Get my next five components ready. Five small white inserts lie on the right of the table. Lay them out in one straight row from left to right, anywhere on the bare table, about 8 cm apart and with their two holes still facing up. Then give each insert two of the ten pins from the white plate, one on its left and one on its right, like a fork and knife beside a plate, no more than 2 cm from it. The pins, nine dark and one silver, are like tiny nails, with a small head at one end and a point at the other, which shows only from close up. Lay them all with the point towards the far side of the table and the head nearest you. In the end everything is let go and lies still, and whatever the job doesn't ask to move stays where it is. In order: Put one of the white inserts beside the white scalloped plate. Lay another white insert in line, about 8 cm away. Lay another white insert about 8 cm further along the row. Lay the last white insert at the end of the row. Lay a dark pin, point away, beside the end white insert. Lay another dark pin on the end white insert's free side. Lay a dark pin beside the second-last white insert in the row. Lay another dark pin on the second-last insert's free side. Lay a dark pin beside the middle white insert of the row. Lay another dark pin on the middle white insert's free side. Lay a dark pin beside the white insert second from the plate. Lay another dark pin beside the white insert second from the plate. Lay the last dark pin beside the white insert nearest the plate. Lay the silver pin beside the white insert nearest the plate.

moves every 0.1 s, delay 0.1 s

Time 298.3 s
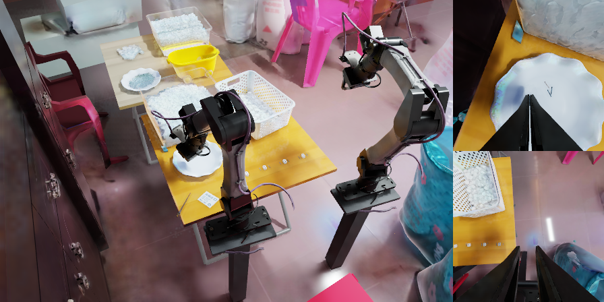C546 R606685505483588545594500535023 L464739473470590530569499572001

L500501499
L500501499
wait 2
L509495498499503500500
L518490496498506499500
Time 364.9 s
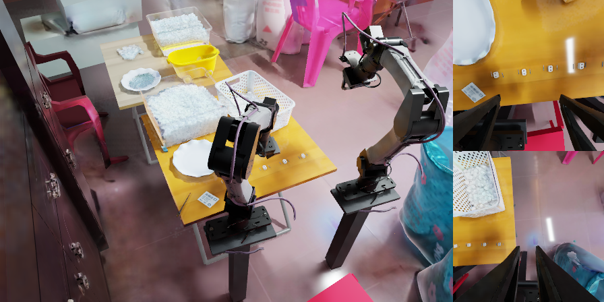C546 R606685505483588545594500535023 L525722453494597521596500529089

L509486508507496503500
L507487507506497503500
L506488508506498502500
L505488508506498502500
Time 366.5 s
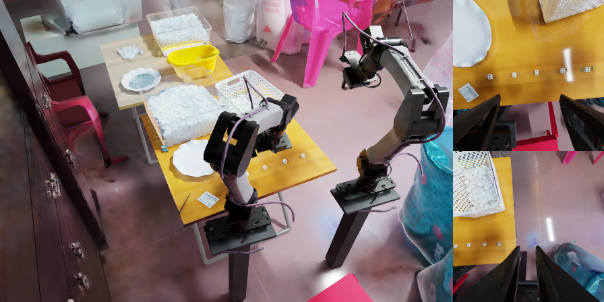C546 R606685505483588545594500535023 L533717456489594531595500531089

L499499500
hold
hold
hold
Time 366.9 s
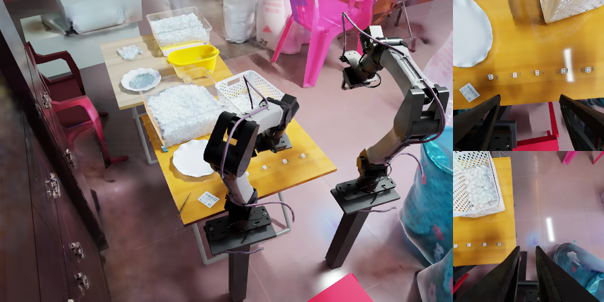C546 R606685505483588545594500535023 L533717456489594531595501531089

hold
hold
hold
hold
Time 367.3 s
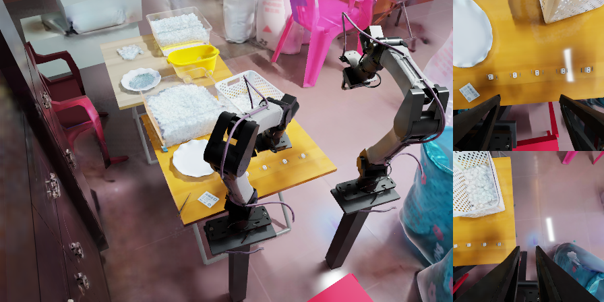C546 R606685505483588545594500535023 L533717456489594531595501531089

hold
hold
hold
hold
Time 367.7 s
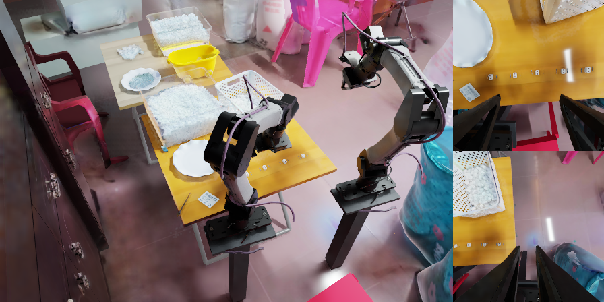C546 R606685505483588545594500535023 L533717456489594531595501532089

hold
hold
hold
hold
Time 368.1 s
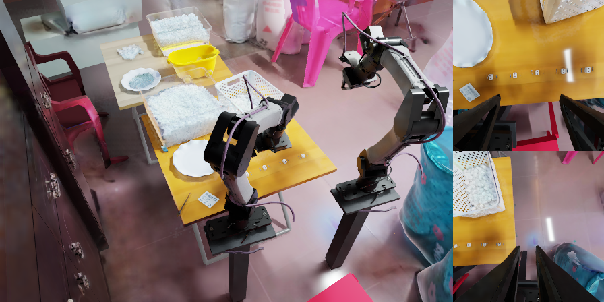C546 R606685505483588545594500535023 L533717456489594531595501532089

done
